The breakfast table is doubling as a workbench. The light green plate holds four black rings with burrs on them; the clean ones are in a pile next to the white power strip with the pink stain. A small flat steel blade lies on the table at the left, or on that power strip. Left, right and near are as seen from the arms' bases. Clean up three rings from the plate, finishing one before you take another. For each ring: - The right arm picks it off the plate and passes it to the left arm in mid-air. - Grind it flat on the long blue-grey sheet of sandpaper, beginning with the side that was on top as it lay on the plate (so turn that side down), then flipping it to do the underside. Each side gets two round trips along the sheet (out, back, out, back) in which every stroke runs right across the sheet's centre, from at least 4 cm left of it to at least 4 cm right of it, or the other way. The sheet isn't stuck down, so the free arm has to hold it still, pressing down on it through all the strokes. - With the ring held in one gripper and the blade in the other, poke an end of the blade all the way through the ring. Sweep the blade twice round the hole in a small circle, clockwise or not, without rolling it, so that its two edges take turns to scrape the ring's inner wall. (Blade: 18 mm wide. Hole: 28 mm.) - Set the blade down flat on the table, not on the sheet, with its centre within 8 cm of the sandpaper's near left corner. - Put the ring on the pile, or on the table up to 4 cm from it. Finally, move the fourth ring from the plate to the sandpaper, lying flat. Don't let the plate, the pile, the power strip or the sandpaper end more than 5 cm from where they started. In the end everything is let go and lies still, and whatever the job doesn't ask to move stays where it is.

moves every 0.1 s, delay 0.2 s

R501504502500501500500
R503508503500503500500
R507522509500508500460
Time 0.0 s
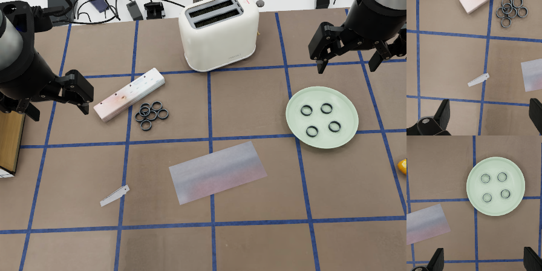C565 R553621335499600501600501499088 L426624320500600504600500509087

R512535514500512500460
R518553522499519500460
R523568529499524500490
R527580534499528500471
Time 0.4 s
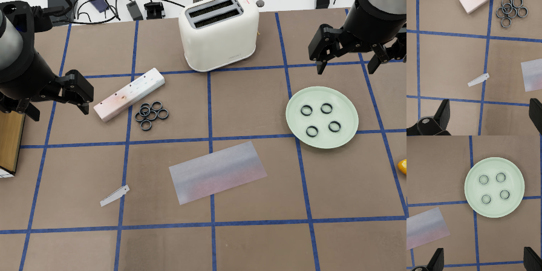C565 R554626337499600502600501494081 L426624320500600504600500509087

R529589537499531500486
R531593538499532500500
R532596539499533500500
R532597538499533500500
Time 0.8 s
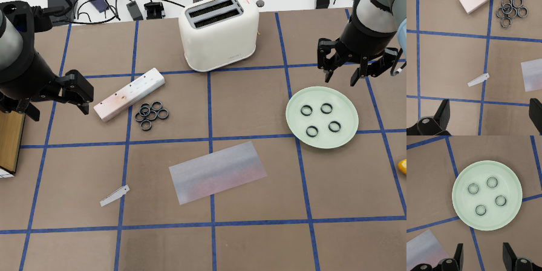C565 R561646346499600501595501469046 L426624320500600504600500509087

R532597538499533500500
R528592534499530500500
R525587530499527500500
R519574523499521499500
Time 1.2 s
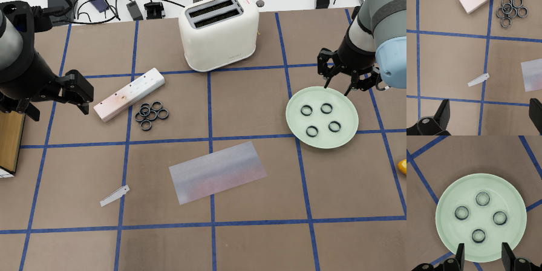C565 R568666354499600500585501447045 L426624320500600504600500509087

R515562517499515499500
R510545510500510500500
R506531506500506500500
R503519503500503500500
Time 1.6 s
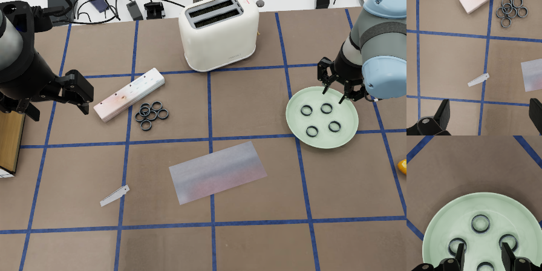C565 R572685360500600500574500432045 L426624320500600504600500509087

R501510501
R501506500
R501503500
hold
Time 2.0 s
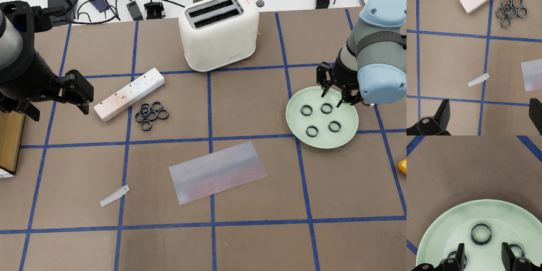C565 R573691361500600500571500430045 L426624320500600504600500509087

hold
hold
hold
hold
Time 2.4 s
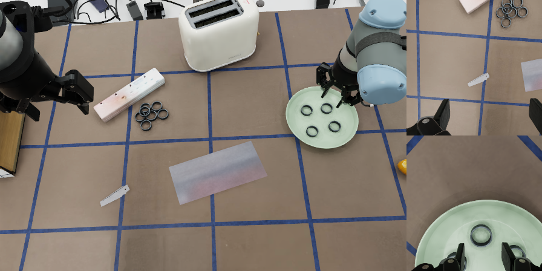C565 R574691361500600500571500430045 L426624320500600504600500509087

hold
R500502500
R500505500
R500513500500500498500
R500519500
R500525500499500497500
R498529500499500497500
R498527500
R498524500
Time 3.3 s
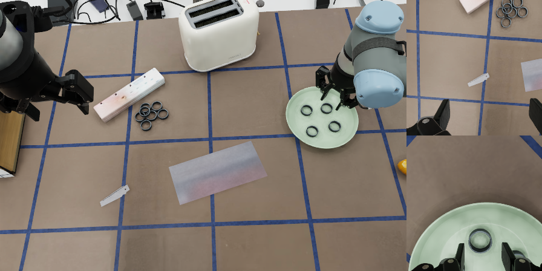C565 R574695361502600499571499429045 L426624320500600504600500509087

R499517500
R499511500
R499506500
R499503500
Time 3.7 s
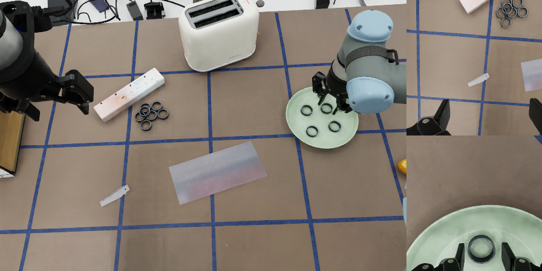C565 R574701361503600499571497429045 L426624320500600504600500509087

R498502500
R498501500
hold
hold
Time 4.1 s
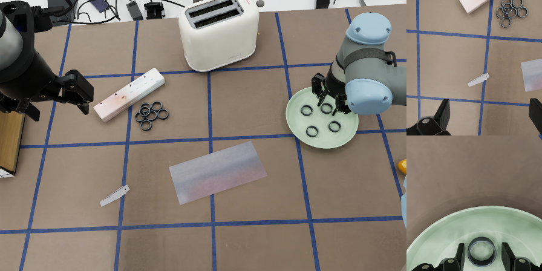C565 R574702361503600499571497429045 L426624320500600504600500509087

hold
hold
hold
R501499500500500500460
R501499500500500500460
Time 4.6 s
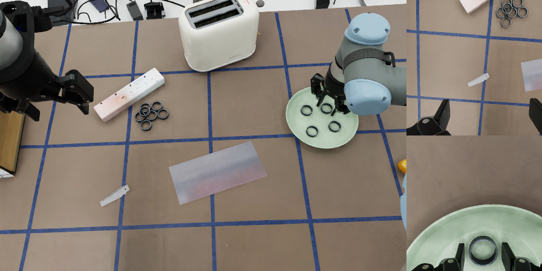C565 R574702361503600499571497430045 L426624320500600504600500509087

R501499500500500500460 L502501500501499499500
L504501500502498498500
R501498501500500500468 L512504499506494493466
R501497501500500500469 L519505499510491489466
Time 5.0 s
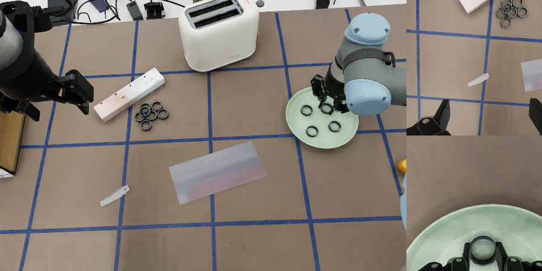C565 R574702361503600499571497430032 L426625320500600504600500510087

R500491501500500500469 L529508498516486484466
R499484501 L537510498520483480490
R492472497497500503490 L544511498523480476481
R485463494494501506490 L548512497525478474495
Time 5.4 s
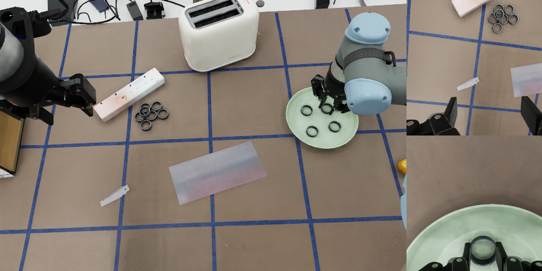C565 R574702361503600498571497430032 L430626320507599512598491516066

R469454486488501513490 L550513497526477472500
R455448480482501519490 L551513496527476471500
R440444473476501525490 L551513496527476471500
R429441468471501530490 L552512495527476471500
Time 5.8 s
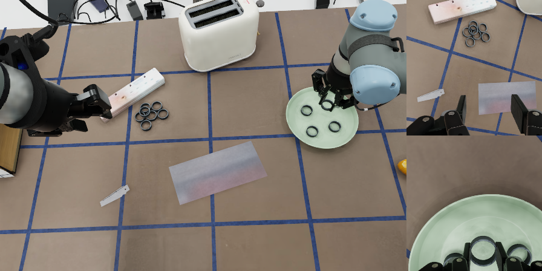C565 R569693359496600492571497429032 L443630320525590537588463530054

R421440464468501534490 L552512494527477471500
R416439462465501536490 L552512493528477470500
R414440461464501537490 L552511493528477470500
R413439461464501537490 L552511492528477470500
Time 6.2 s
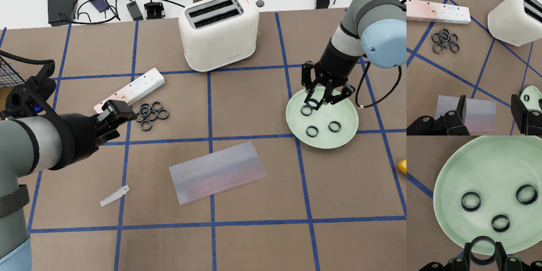C565 R555681353475593472571498430032 L453633319533574559572440535054

R413439461464501537490 L552511491528476470500
R414439462463501537490 L553511491529475469500
R414439463463501537490 L554512490530474467500
R415440463463501536490 L555512489531474466500
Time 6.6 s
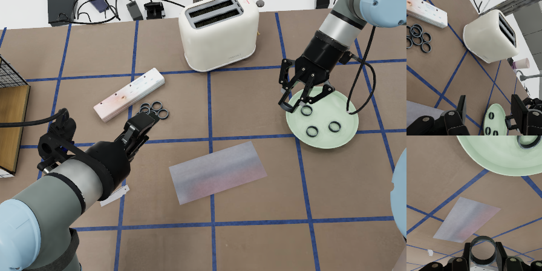C565 R534666343449568447572499430032 L464636319534552578551420531054

R418443464466501534490 L556513490531474466500
R421447465468502532490 L556513491530475466500
R431457468474502526490 L552512495526479470500
R440466471478501521490 L547512499520483475500
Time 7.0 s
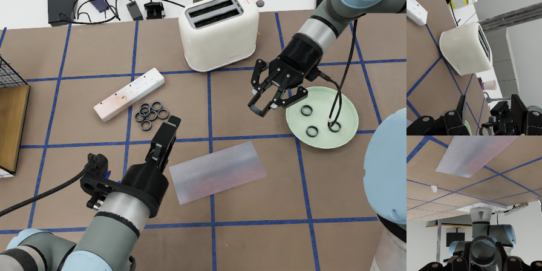C565 R511650332433526431572500430032 L478638319524522594524404516054

R455477477485501514490 L539510504514489483500
R468486482490501509490 L532507509508493489500
R480493488495500505490 L523505510505496494500
R488497492497500502490 L516503509502498497500
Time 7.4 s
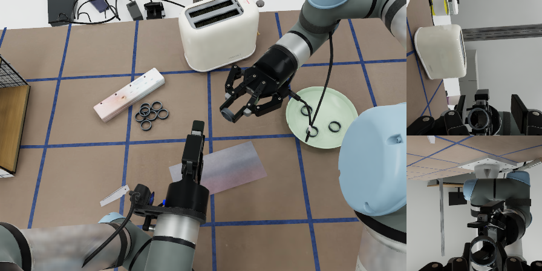C565 R498642326430503429571500430032 L489641320514503599503400502054

R493500495 L510501506
R496501497 L506500504
R497501498 L504500502
R498501499 L502500501
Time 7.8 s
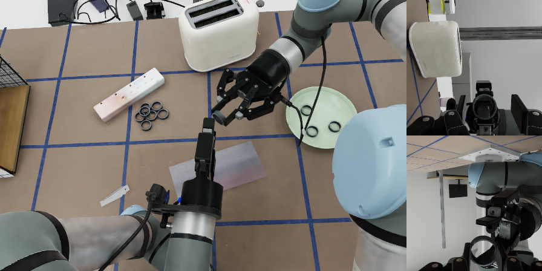C565 R495641324429500429571500429032 L492641321512501599501400501054

R499501499
hold
hold
hold
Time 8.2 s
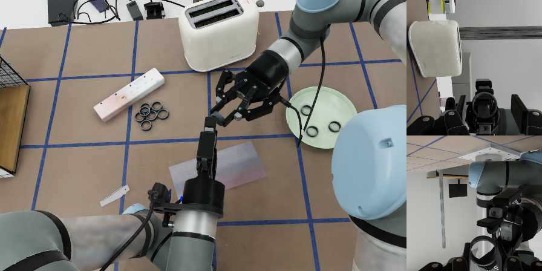C565 R495641324430500429571499430032 L493641322512501599501400501054

hold
L500500501
L500501502
L501502505501499499500
L502502507
L503503509
L503503509502499499500
L502502508
L501501506
L500501504501499499460
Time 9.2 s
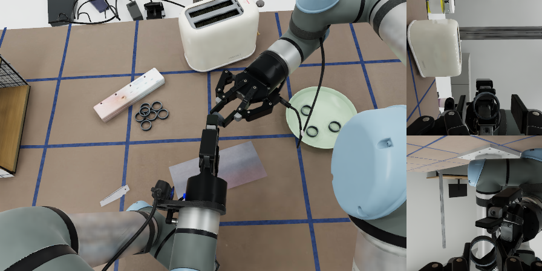C565 R495641323430500429571499430032 L494642324512500599500400500054

L499500502500500500460
L499500501500500500460
hold
L500500500500500500460
